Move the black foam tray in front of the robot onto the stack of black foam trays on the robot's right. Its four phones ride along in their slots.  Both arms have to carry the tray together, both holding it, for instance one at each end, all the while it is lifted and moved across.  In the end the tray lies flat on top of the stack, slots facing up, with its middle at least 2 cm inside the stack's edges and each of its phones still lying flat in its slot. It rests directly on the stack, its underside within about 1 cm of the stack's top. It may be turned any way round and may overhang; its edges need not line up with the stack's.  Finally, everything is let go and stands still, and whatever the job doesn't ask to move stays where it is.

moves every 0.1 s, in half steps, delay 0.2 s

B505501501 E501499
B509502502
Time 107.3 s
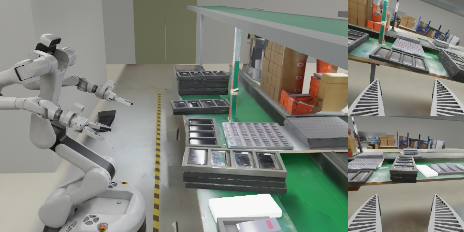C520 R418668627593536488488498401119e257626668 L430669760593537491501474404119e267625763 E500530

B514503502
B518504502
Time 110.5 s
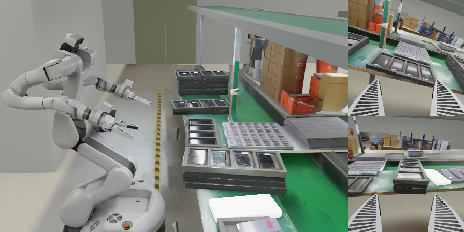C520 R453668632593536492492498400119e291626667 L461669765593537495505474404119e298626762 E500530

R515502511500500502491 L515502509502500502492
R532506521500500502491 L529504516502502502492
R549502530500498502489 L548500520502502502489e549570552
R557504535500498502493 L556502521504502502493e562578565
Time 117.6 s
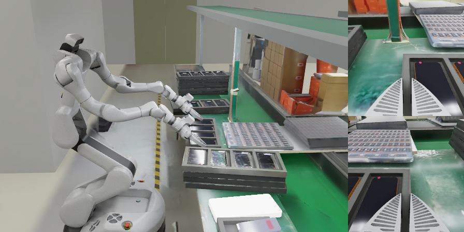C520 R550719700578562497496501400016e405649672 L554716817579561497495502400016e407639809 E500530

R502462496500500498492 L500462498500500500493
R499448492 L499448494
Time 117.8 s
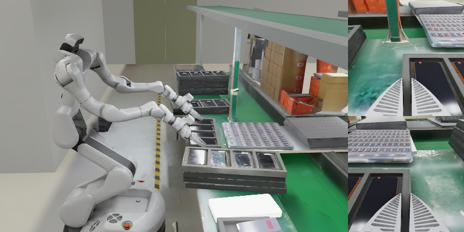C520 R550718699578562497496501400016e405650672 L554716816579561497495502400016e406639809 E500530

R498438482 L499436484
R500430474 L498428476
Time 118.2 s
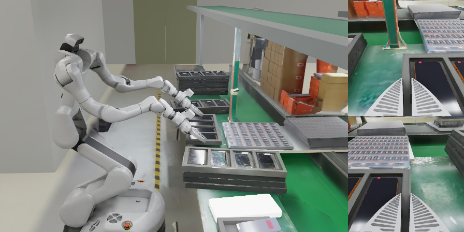C520 R550707697578562497495501400016e405650670 L554705813579561497495502400016e405639810 E500530

R499450460 L499448460
R499460464 L499458466
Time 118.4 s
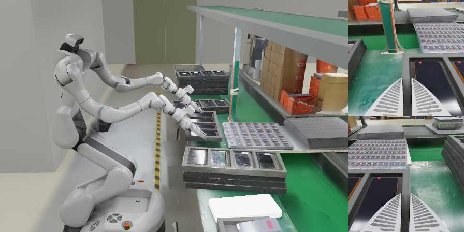C520 R550701693578562497496502400016e405651668 L554698810579561497495502400016e405639810 E500530

R500478480 L500476482
R499492494 L501488494
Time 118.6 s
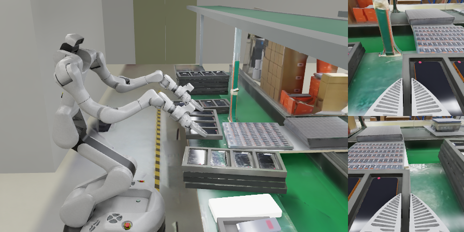C520 R550696689578562497496501400016e406651666 L553694806579561497495502400016e405640810 E500530

L502494500
L502492502
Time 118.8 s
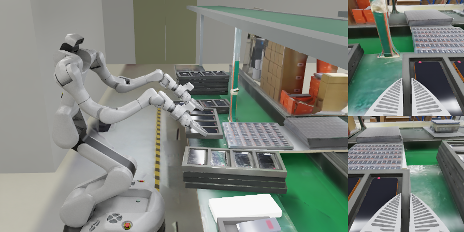C520 R550694687579562497496501400016e406651665 L553692804579561497495502400016e405640809 E500530

L502492502
L502494502
L502494502
L502494502
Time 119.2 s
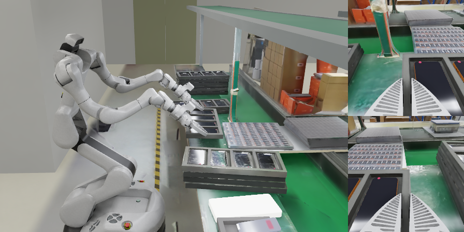C520 R550694687579562497495501400016e406651665 L553692804579561497495502400016e405640809 E500530

L502496502
L502496502
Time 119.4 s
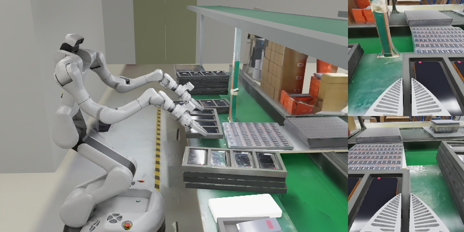C520 R550694687579562497496501400016e406651665 L553692804579561497495502400016e405640809 E500530

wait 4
R501490484 L499490486
R499480470 L500480472
R500472452 L498472452
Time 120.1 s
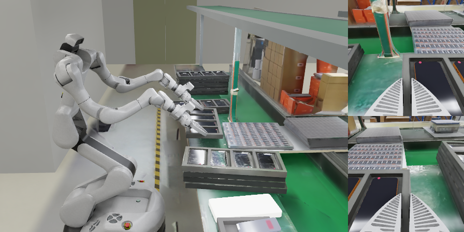C520 R550694687579562497496501400016e406651665 L553691804579561497495502400016e405640809 E500530

R499466442 L497468442
R498468434 L498470434
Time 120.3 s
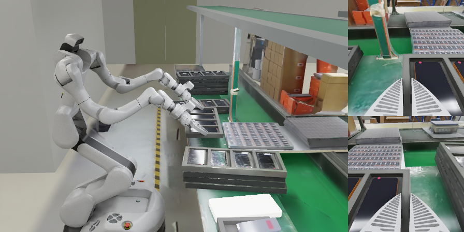C520 R550691684579562498496502400016e406651663 L553689800579561498495502400016e406641808 E500530

R498470432 L500472432
R496476430 L500478430
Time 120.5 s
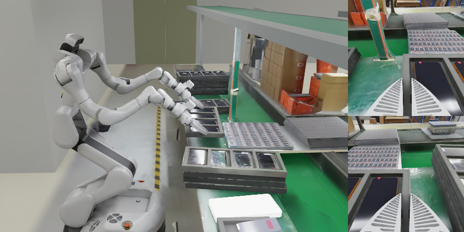C520 R550688678579562498496502400016e407652660 L553685795579561498495502400016e407642805 E500530

R496480428 L500482430e518506476
R496486428500502502490 L500488428500502500490e516504479
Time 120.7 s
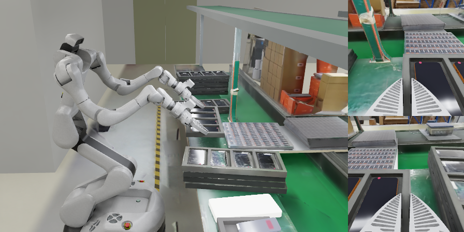C520 R549685671579562498496502400016e407652657 L553682788579561497495502400016e409644802 E500530

R494490428 L500490432
R494494428 L500496428502504502490
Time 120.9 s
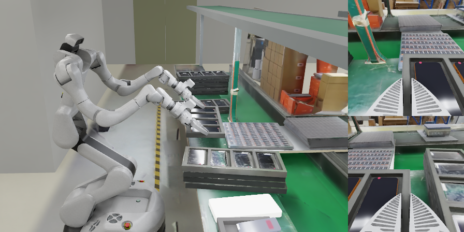C520 R549683664579562497495502400016e408652653 L553681781579561497495501400016e411645799 E500530

R496494426498502500490 L502498426
R494500426 L500502428
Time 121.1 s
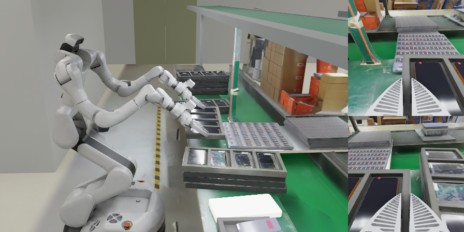C520 R549682657578562497495502400016e408652650 L554679774579561497494502400016e412646796 E500530

R494500426500502500490e490500437 L500502428
R494502426e490498433 L500504426500502500490e512504473
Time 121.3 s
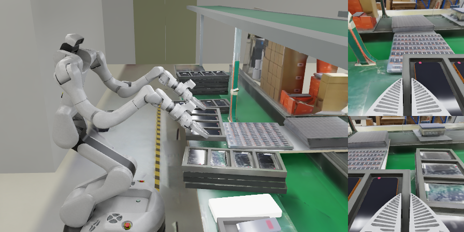C520 R548682650578562496494502400016e408652645 L554679767579561496494502400016e414647792 E500530

R497498420 L499502424e514500477
R495500422500504500490 L500504426
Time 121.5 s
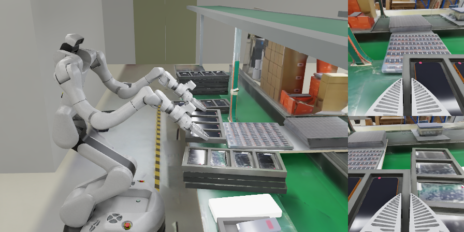C520 R547682644578562497494502400016e407652639 L554679760579561496494502400016e416648788 E500530

R495500424 L502502426500504500490
R495500424e485490439 L502502426
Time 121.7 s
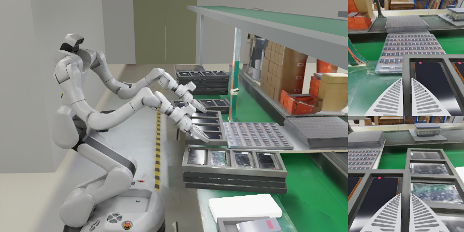C520 R547682636578562496494502400016e406651634 L554679753579561496493502400016e417648786 E500530

R495500424e482488435 L502502426
R495500420498504498490 L501502424
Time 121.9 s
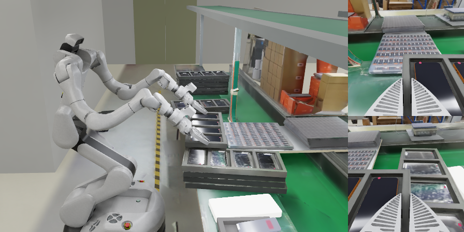C520 R546682629578563495493502400016e405651629 L554679745579561495492502400016e418648782 E500530

R493500424 L502502426500502500490e518492470
R494500426 L502502426e520490476
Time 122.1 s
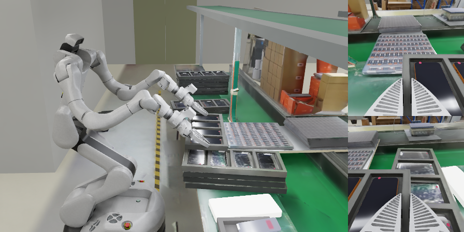C520 R546682622578562495492502400016e404649623 L554679738579561494492502400016e420648778 E500530

R495500424e486480449 L502500426500504500490
R495498422500502500490e486478449 L502500426
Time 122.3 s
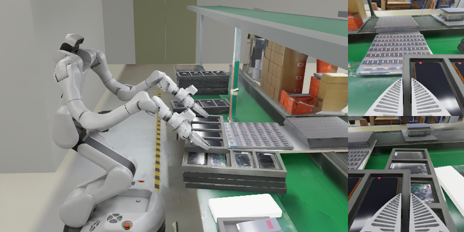C520 R545682615578562494491502400016e402648619 L554679731579561495492502400016e421648775 E500530

R495496420 L501500424
R495496424500504500490 L501500424500502500490
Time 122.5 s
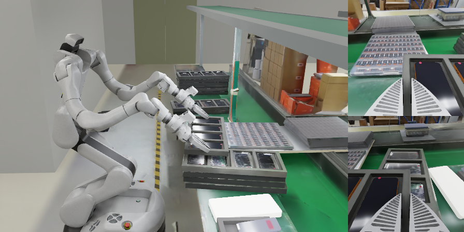C520 R545683608578562494491502400016e401647615 L555679724579561494491502400016e423647772 E500530

R497494424 L502498426
R499492422 L501498424502504500490
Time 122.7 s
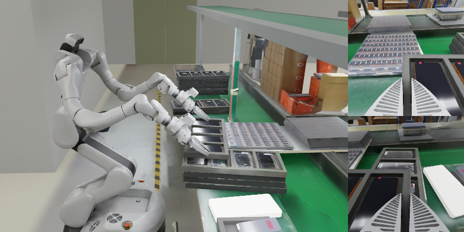C520 R544683601578563494491502400016e400645610 L555680717579561493490502401016e424646768 E500530

R499490420 L501498422
R497490422498504498490 L499498424
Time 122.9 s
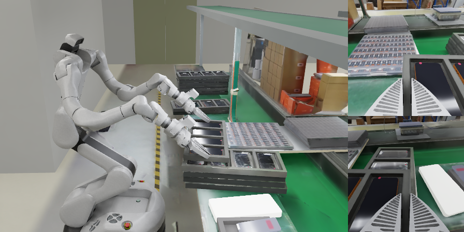C520 R543684594577563494490502401016e399643607 L555680710579561493490502401016e426645763 E500530

R497490424 L499500424
R499492424 L499500424500504500490
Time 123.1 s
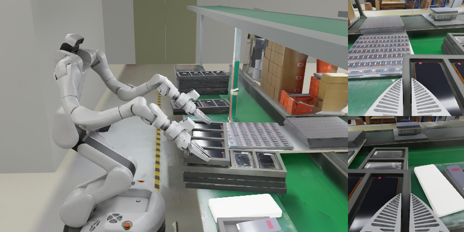C520 R543683586577563493489502401016e398641604 L555679702579561492489502401016e427644759 E500530

R499490422 L499498424
R501490422 L499498424
